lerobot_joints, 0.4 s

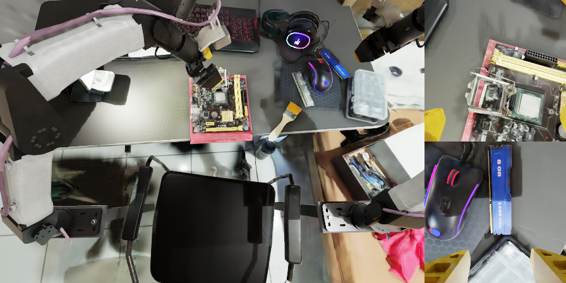R joints -9 120 105 -64 -9 -37, 448 -449 110, 22 12 -97, 48 -87 0, 50. L joints -37 137 121 -43 28 26, 416 -9 96, 9 -65 -76, -95 -29 14, 94. Camera 58 2 552, 28 -1 -96, -2 -100 0
{"right_j1.pos": -9.5, "right_j2.pos": 119.6, "right_j3.pos": 105.1, "right_j4.pos": -63.8, "right_j5.pos": -9.0, "right_j6.pos": -37.5, "right_grip.pos": 53, "left_j1.pos": -37.0, "left_j2.pos": 137.4, "left_j3.pos": 121.0, "left_j4.pos": -42.7, "left_j5.pos": 27.6, "left_j6.pos": 25.6, "left_grip.pos": 100}

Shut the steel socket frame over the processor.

{"right_j1.pos": -9.3, "right_j2.pos": 120.7, "right_j3.pos": 102.0, "right_j4.pos": -59.3, "right_j5.pos": -8.8, "right_j6.pos": -37.2, "right_grip.pos": 52, "left_j1.pos": -39.0, "left_j2.pos": 143.6, "left_j3.pos": 126.0, "left_j4.pos": -40.4, "left_j5.pos": 26.5, "left_j6.pos": 24.3, "left_grip.pos": 100}
